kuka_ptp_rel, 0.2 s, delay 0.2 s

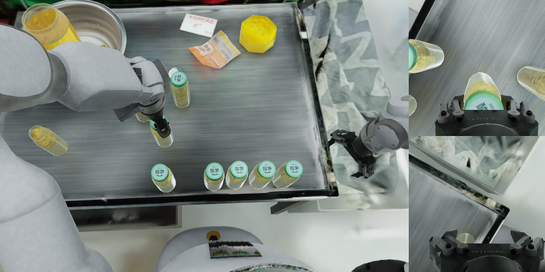R joints 91 47 -155 126 -154 0 41, 303 -341 210, 0 0 -100, -87 -49 0, 93. L joints 122 76 -47 -102 67 -31 -12, 444 168 140, 1 1 -100, 86 50 2, 62. Camera 96 43 1015, 34 -1 -94, -4 -100 0

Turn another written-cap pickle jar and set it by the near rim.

R: GRIP(94.1)
L: PTP_REL {A1 0.00, A2 0.60, A3 -5.14, A4 -6.29, A5 15.97, A6 0.94, A7 -2.12}
L: GRIP(20.9)
